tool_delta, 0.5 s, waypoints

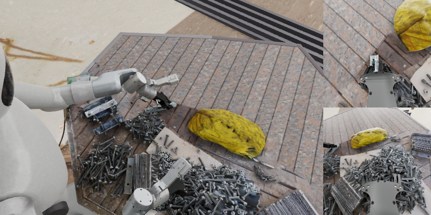R 83 927 362, 60 60 53, 65 2 -76, 69. L 38 1048 794, 59 79 17, 29 -1 -96, 24. Camera 1084, 0 80 59, 100 0 0

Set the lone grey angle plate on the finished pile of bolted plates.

L500499515500500501499
